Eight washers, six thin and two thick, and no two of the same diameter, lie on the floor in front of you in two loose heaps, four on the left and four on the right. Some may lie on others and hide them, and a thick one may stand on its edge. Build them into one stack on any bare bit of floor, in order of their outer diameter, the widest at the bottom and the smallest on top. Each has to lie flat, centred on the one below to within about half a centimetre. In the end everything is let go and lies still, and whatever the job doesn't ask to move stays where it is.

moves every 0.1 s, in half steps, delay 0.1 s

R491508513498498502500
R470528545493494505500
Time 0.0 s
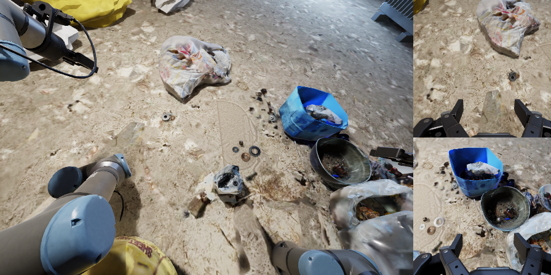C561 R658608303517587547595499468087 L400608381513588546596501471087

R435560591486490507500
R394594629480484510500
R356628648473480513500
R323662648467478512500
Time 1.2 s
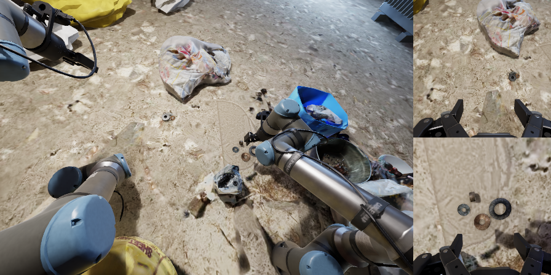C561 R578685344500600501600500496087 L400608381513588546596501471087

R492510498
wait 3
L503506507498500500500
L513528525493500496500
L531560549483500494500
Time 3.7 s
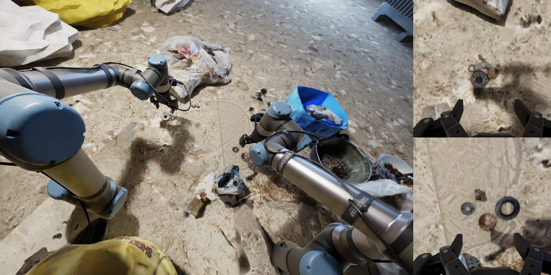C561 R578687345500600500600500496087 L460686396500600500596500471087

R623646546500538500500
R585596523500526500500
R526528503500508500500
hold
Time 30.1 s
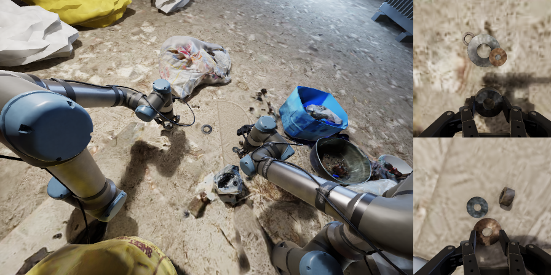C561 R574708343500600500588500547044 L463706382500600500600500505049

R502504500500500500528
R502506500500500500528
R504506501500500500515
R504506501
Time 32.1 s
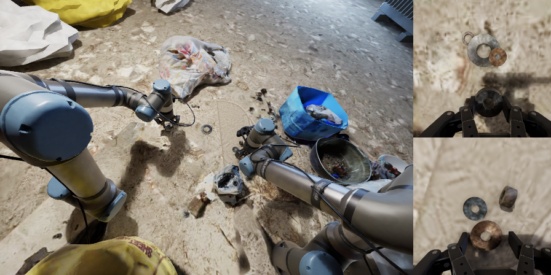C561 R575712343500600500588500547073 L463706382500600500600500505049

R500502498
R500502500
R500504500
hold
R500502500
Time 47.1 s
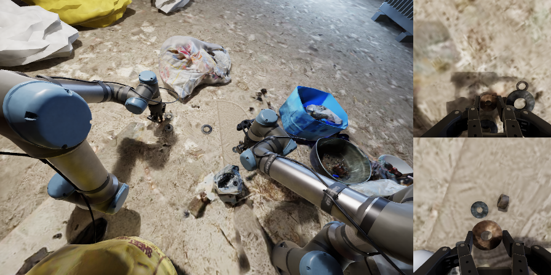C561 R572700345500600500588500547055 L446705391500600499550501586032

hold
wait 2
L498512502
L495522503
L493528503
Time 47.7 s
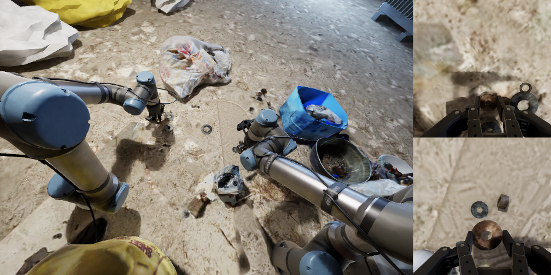C561 R572700345500600500588500547055 L446707391500600500550500587032

L496524501
L498520500
L498514498
L498510498
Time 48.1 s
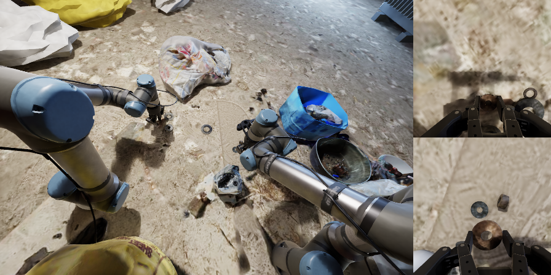C561 R572700345500600500588500547055 L446710392500600500550500587032

L500504498500500500514
L500502498500500500513
L500502498500500500513
L500502498500500500507
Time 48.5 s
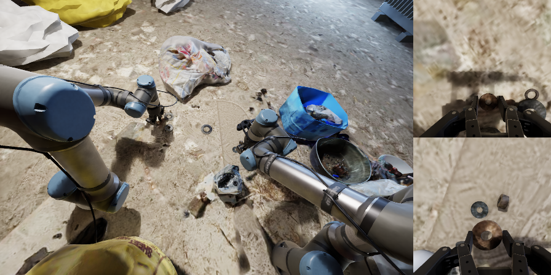C561 R572700345500600500588500547055 L445711392500600500550500587046

hold
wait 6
L500488500
L500476500
L507454507500500500534
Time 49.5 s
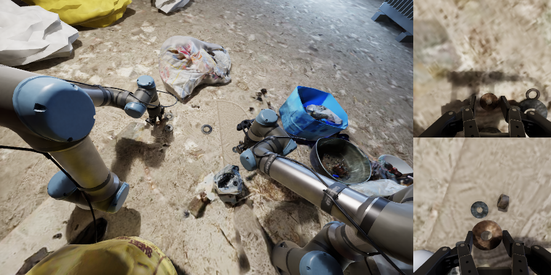C561 R572700345500600500588500547055 L445710391500600499550501587046

L513442515502500500534
L511456515502500500534
L505480507502500500522
L500496502500500500510
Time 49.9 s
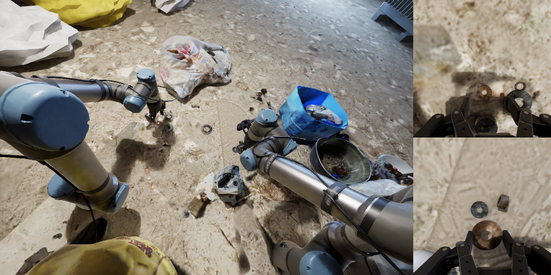C561 R572700345500600500588500547055 L447703393500600500550500587080

L500496502
L500496502
L499496504
L501496504
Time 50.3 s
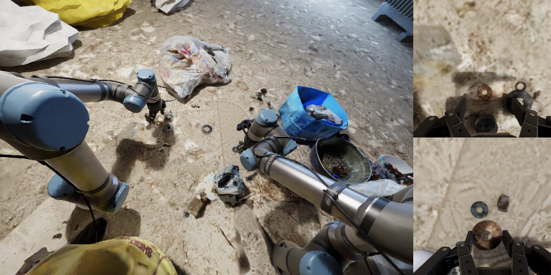C561 R572700345500600500588500547055 L447703393500600499550501587080

hold
hold
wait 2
L515506515500496500500
L551522549500484500500
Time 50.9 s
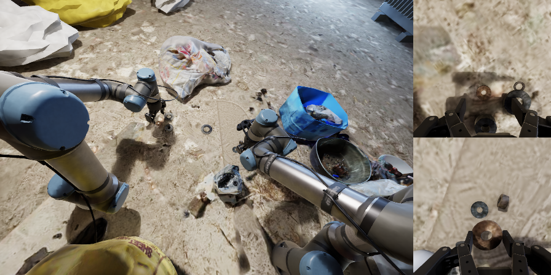C561 R572700345500600500588500547055 L448702393500600500550500587080

L584540576500474500500
L582542570500474500500
L546526534500486500500
L513508509
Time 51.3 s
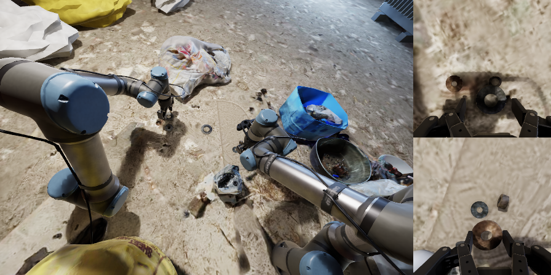C561 R572700345500600500588500547055 L460708405500600500537500593080

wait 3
L498508498
L499516494
L499522494
L499522496
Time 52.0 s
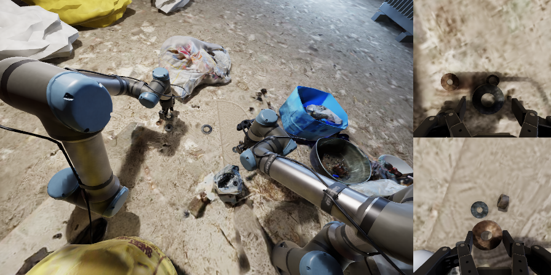C561 R572700345500600500588500547055 L460710404500600500537500593080

L500516498
L500510498
L500506498
L500504498
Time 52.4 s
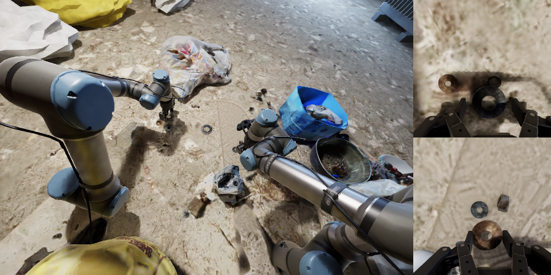C561 R572700345500600500588500547055 L460712404500600500537500593080

L500504498500500500472
L500502498500500500472
L500502498500500500472
L500502498500500500486
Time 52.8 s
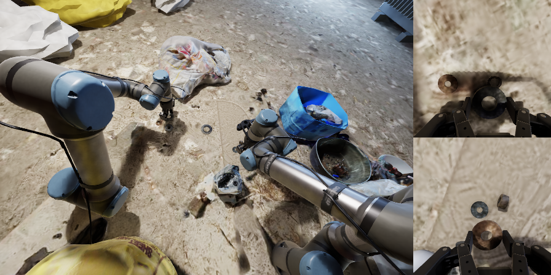C561 R572700345500600500588500547055 L460712404500600500537500593061

L500502498500500500491
L500502498500500500491
L500502498500500500491
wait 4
L500490498
L500478498
L509456496
L517442497
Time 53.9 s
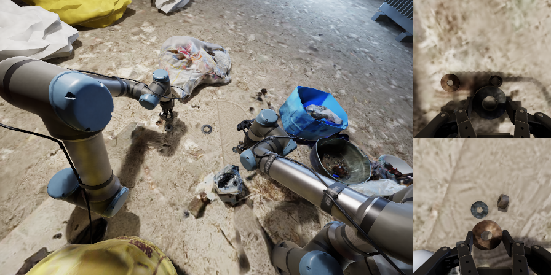C561 R572700345500600500588500547055 L460709404500600500537500593061

L515456499
L506480501
hold
hold
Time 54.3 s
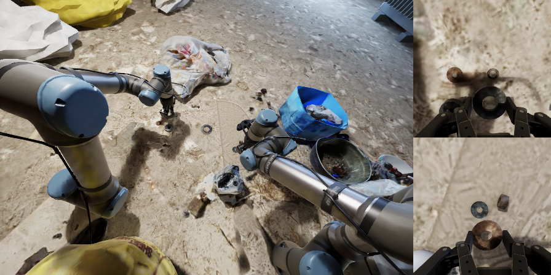C561 R572700345500600500588500547055 L462704403500600500537500593061

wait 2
L527498499500504500490
L598496489500508500490
L688498467498516500490
L757504432498520500490
L773508401500522500490
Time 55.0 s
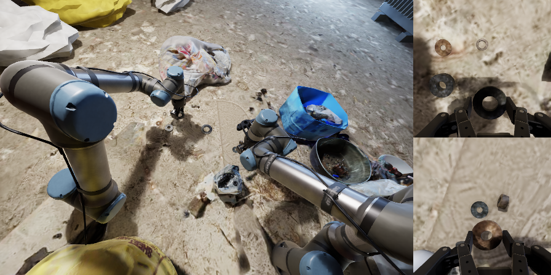C561 R572700345500600500588500547055 L490703399500600500545500590061

L742510384500520502490
L664508407500514502490
L573508452500506502490
L517506487
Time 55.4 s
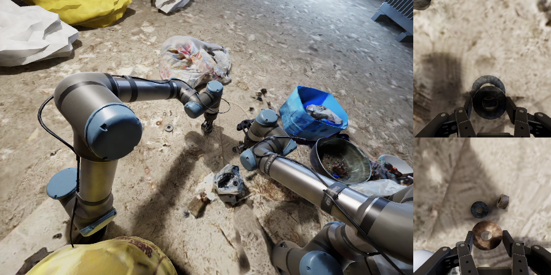C561 R572700345500600500588500547055 L524704382500600500553500585061

L498504502
L498504500
L498504500
L498504500
L498504500
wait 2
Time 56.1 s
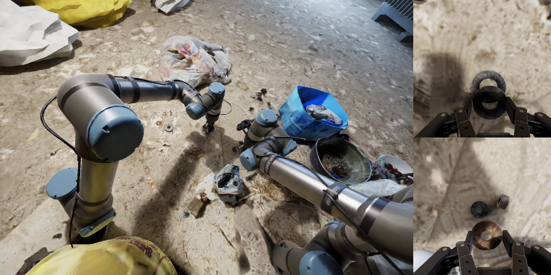C561 R572700345500600500588500547055 L524704382500600500553500585061

L491508504
L484516509
L479522514
L481522514
L486516509
L493516505
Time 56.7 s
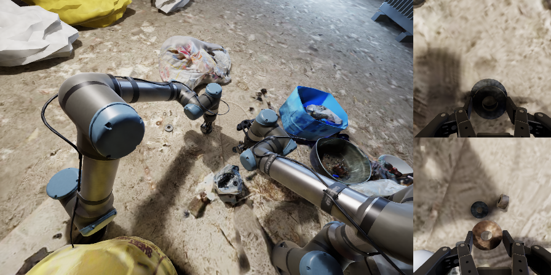C561 R572700345500600500588500547055 L521708384500600500553500585061

L498516502
L498514500
L498508500
hold
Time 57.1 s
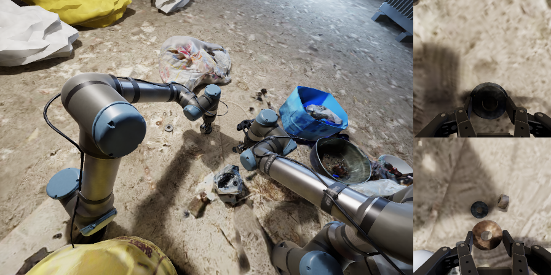C561 R572700345500600500588500547055 L520710384500600500553500585061

hold
L500500500500500500514
L500500500500500500513
L500500500500500500513
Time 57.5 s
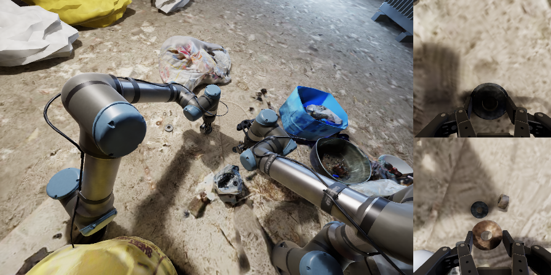C561 R572700345500600500588500547055 L520710384500600500553500585067

L500500500500500500506
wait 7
L500488500
L500476500
L492456500500500498494
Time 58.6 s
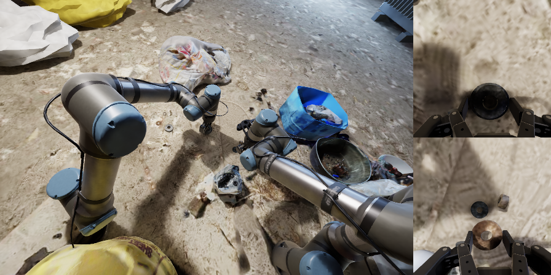C561 R572700345500600500588500547055 L520709384499600500553501585074

L483442503500500498494
L485456501500500498494
L494480499
hold
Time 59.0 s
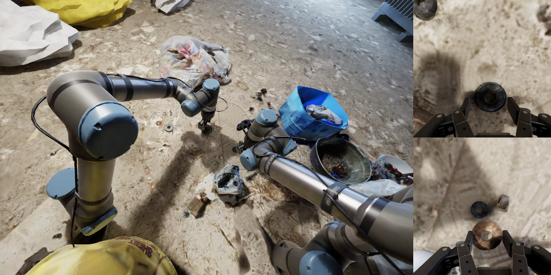C561 R572700345500600500588500547055 L518702385500600500553500585068

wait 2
L485498503500502500500
L442500513500508500500
L384504519500516500500
L335510519500522500500
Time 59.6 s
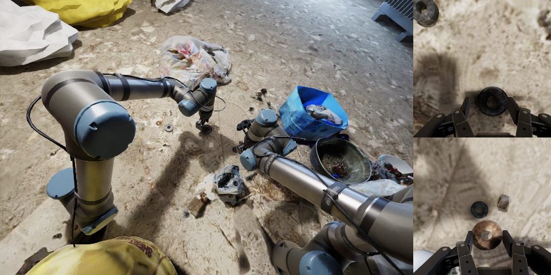C561 R572700345500600500588500547055 L509703386500600500556500583068

L309514506500526500500
L305516493500526500500
L323516476500524500500
L359516471500520500500
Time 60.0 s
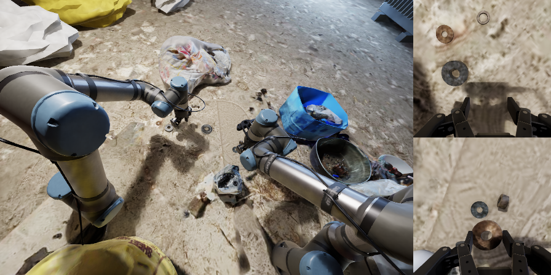C561 R572700345500600500588500547055 L479705386500600500568500574068

L409512477500514500500
L459506490500506500500
L490502498
L498500500
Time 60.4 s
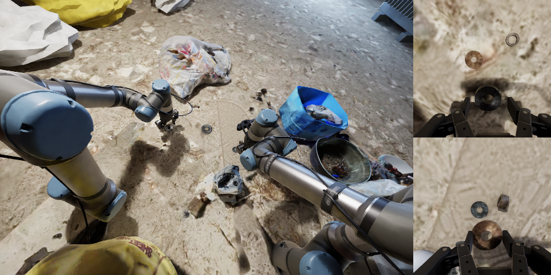C561 R572700345500600500588500547055 L464707382500600500573500568068

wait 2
R490498510
R459496539500506500490
R415494575498512500490
R377496603498518500490
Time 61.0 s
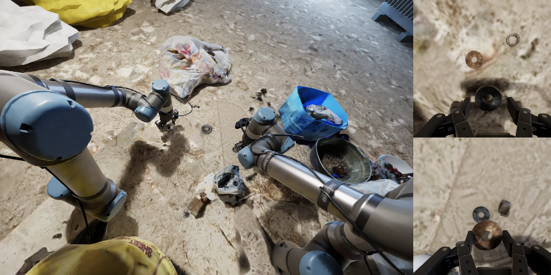C561 R566699351500600500590500544055 L463707382500600500573500568068

R350502616500522500490
R338510616500524500490
R340518604500524500490
R356522587500522500490
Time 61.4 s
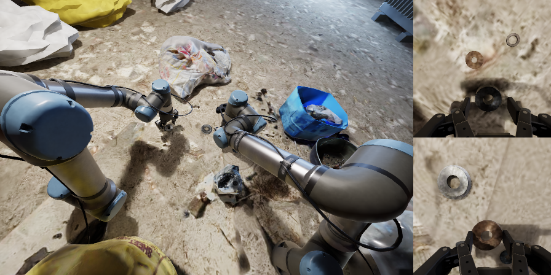C561 R537700372500600500595500531055 L463707382500600500573500568068

R385522562500518500490
R425516538500512500490
R466508516
R491502502
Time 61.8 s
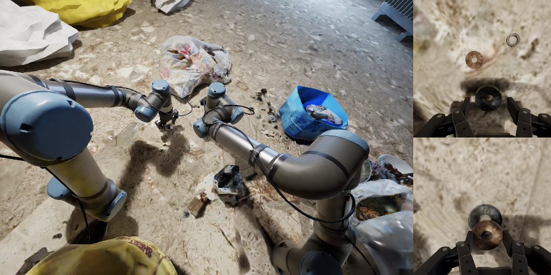C561 R522703380500600500597500523055 L463707382500600500573500568068

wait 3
R498510508
R495518515
R494526521
R496522520
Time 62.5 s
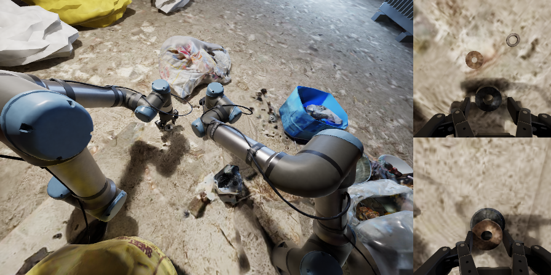C561 R521706382500600500597500522055 L463707382500600500573500568068

R498520512 L502508500
R499516506 L502518500
R500514502 L502524500
R502510500 L500522498
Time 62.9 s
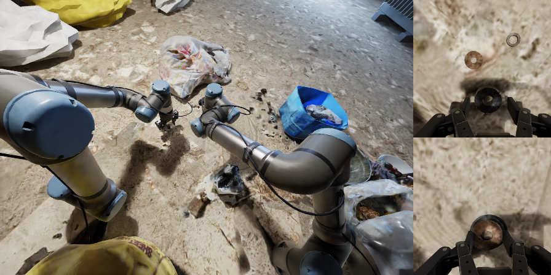C561 R520709384500600500597500522055 L463709382500600500573500568068

R502506500 L500516498
L500510500
R502502500500500500514 L500506500500500500472
R502502500500500500512 L500502500500500500472
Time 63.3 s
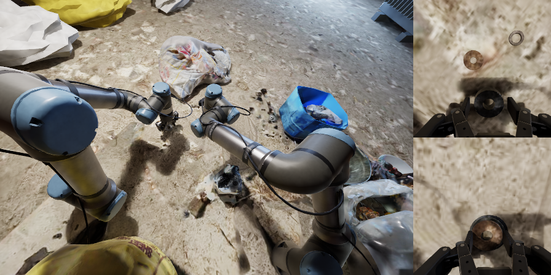C561 R520709384500600500597500522055 L463711382500600500573500568068

R500502500500500500512 L500502500500500500472
L502502500500500500487
L502502500500500500490
L502502500500500500490
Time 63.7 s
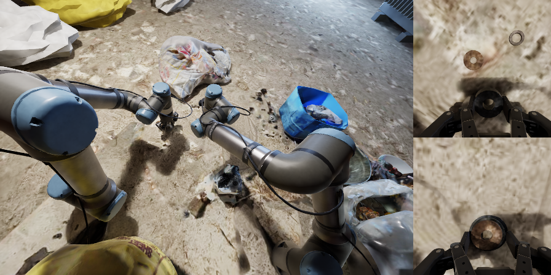C561 R520709384500600500597500522067 L463711382500600500573500568050

L500502500500500500490
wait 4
R500488500 L500490500
R500476500 L500478500
R509456494498500500493 L510456500
R514440491500500500493 L520442502
R514454493500500500493 L518458504
R507478497 L508480502
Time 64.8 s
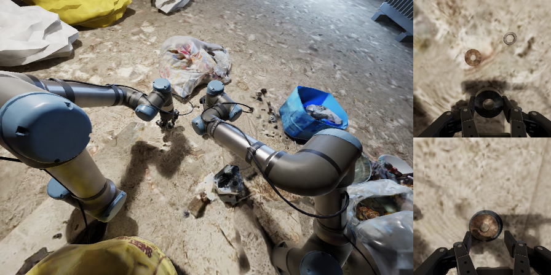C561 R522702383500600500597500522060 L465704382500600500573500568050

hold
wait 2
R509498494
R535496481500506500500
R570496459500512500500
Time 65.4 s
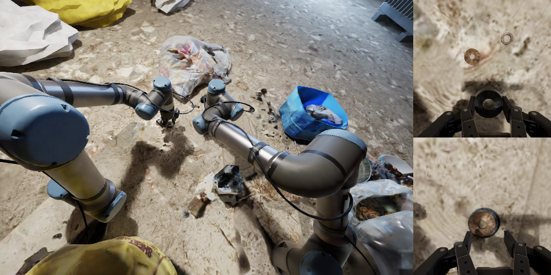C561 R524701381500600499598500522060 L466703382500600500573500568050

R603496437500520500500
R623498417500522500500
R634502403500524500500
R633506397500524500500
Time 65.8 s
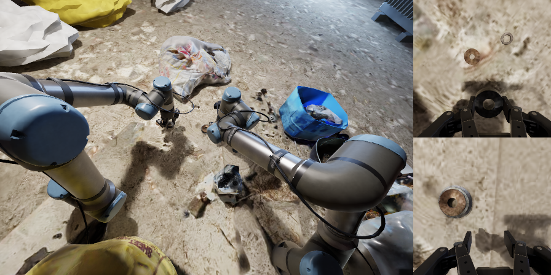C561 R545701368500600499600500509060 L466703382500600500573500568050

R620510400500522500500
R597510416502518500500
R563506443502510500500
R528502475
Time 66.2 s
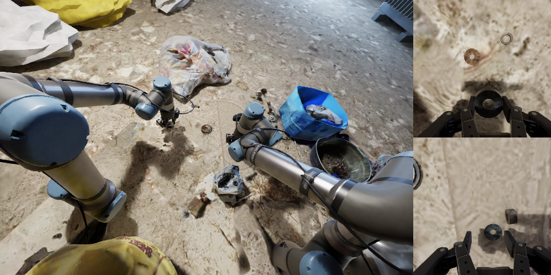C561 R564703352500600500600500497060 L466703382500600500573500568050

R507500493
hold
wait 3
L513500505
L552496515500506500490
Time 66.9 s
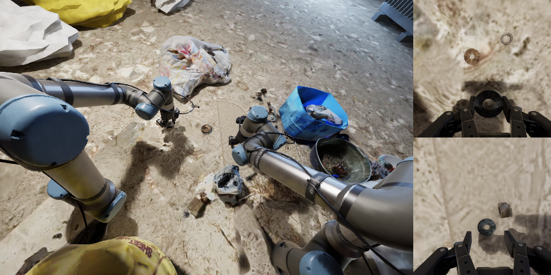C561 R565703351500600500600500497060 L466702382500600500573500568050

L608494522500510502490
L657494520500516502490
L688496510500516502490
L699502494500518500490
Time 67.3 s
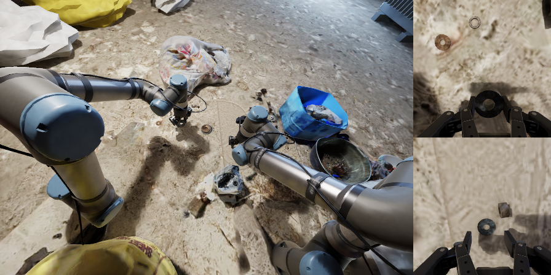C561 R565703351500600500600500497060 L491701386500600500578500562050

L690506480500516500490
L657510469500514500490
L603508474498508500490
L546508485
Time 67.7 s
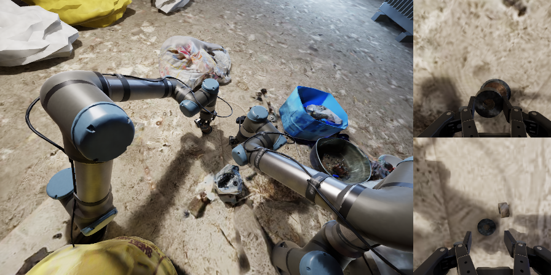C561 R565703351500600500600500497060 L519701382500600500583500556050

L511506496
L498506500
L498504500
L498504500
L498504500
L498504500
L498504500
L498504500
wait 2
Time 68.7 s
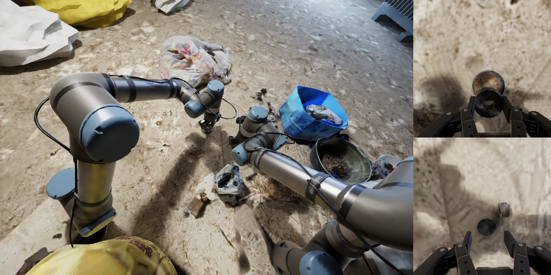C561 R565703351500600500600500497060 L522702381500600500584500555050

hold
R500512500 L497508505
R500524500 L494514511
R500534500 L492520517
R500536500 L492520517
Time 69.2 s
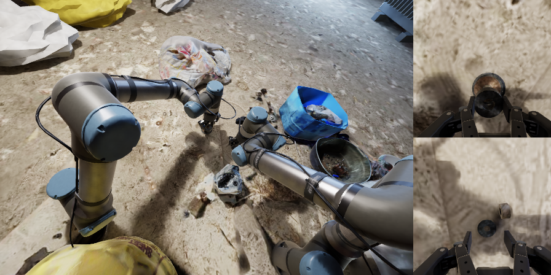C561 R565706351500600501600500497060 L521704383500600499584500555050

R500530500 L493516513
R500526500 L496514507
R500522498 L498516502
R500516498 L500514500
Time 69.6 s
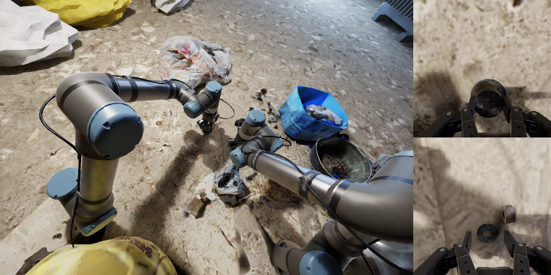C561 R564710351500600500600500497060 L521707384500600499584500555050

R500510498 L500508500
R500506500
R500506500
R500504500498500500472 L500500500502500500514
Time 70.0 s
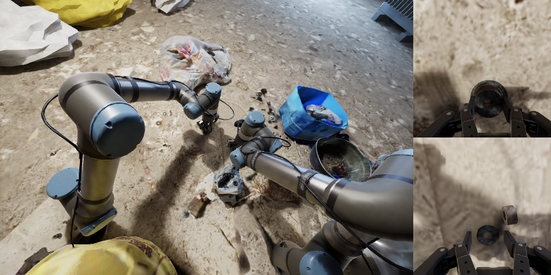C561 R564711351500600500600500497060 L521708384500600499584500555050

R500502500498500500472 L500500500502500500512
R500502500498500500472 L500500500500500500512
R500504500500500500488 L500498498500500500505
R500504500500500500491
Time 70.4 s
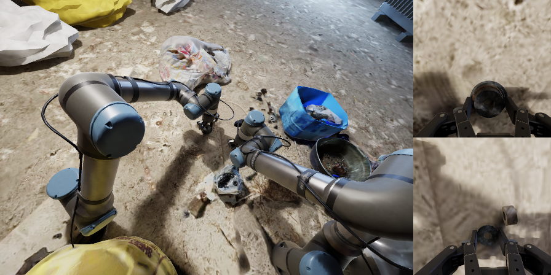C561 R565711351500600500600500497040 L520708384500600500584500555062

R500504500500500500491
R500504498498500500491
hold
hold
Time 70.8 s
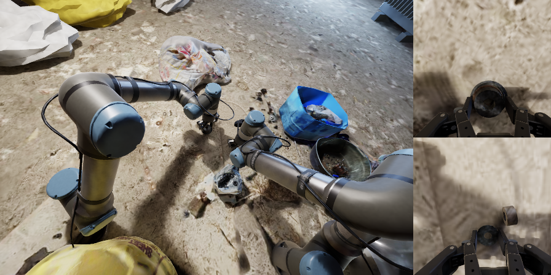C561 R564711352500600500600500497040 L520708384500600500584500555062

hold
hold
R500492498 L500488500
R500480498 L500476500
R488444508 L489452502500500500490
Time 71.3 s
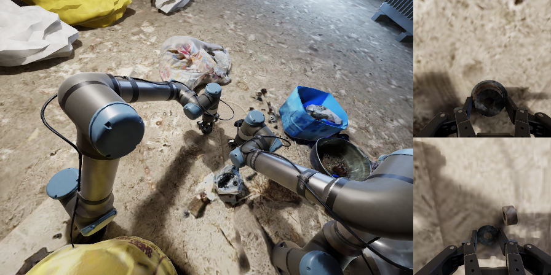C561 R565710351500600499600500497040 L520707384500600500584500555062

R476416518 L481438504500500500490
R476434516 L483452505500500500490
R489472506 L493480503
L501498504
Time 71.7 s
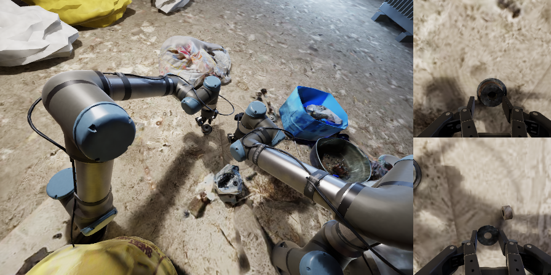C561 R562700353500600499600500497040 L518699384500600500584500555052

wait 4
L489502506500502500500
L455506519500506500500
L407510534500510500500
L364510546500514500500
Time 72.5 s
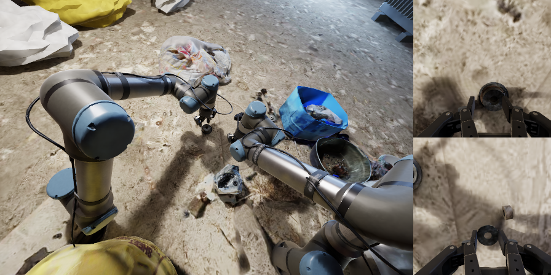C561 R562699353500600499600500497040 L511699388500600500585500552052

L332514545500516500500
L311516537500518500500
L301520523500520500500
L309520506500520500500
